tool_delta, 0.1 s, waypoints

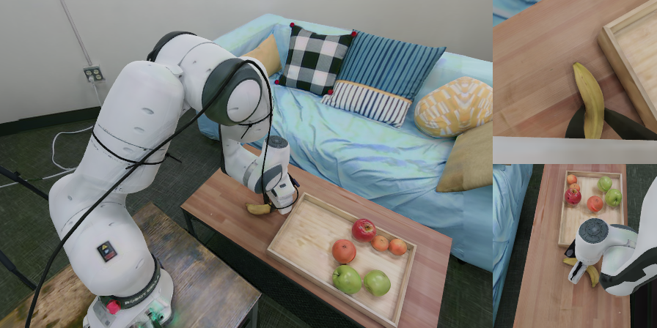R 84 858 583, 1 100 0, 45 0 -89, 32. Camera 875, -1 73 69, 100 1 0

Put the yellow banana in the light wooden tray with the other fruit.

R499501500500500502497
